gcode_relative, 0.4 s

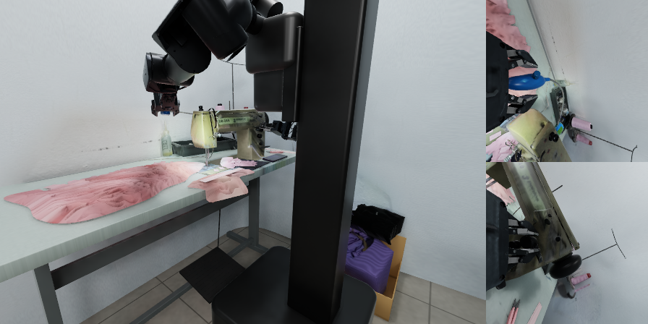R 181 -213 173, 100 -5 -1, -5 -90 -43, 30. L 323 279 260, 79 -43 -44, -47 -88 0, 60. Camera -513 804 298, 61 -75 -25, -77 -64 0

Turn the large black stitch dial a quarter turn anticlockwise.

T1 G91 G1 X0.0 Y0.6 Z-1.2 A0.2 B0.0 C0.1 S40.3
T2 G91 G1 X0.0 Y0.0 Z0.0 A0.0 B0.0 C0.0 S59.6
